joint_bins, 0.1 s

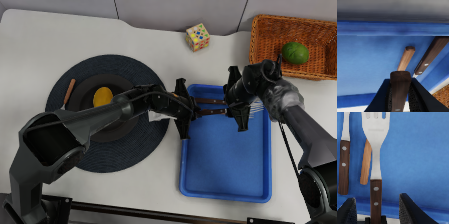R joints 20 103 -70 4 57 98, 321 -152 127, 5 11 -99, -98 -21 -7, 35. L joints -44 115 -72 -48 25 -100, 313 -66 71, 17 -55 -82, 98 16 9, 15. Camera 11 -20 956, 32 3 -95, 10 -99 0

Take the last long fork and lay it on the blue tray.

128 128 128 128 128 127 91 128 128 128 127 128 128 0
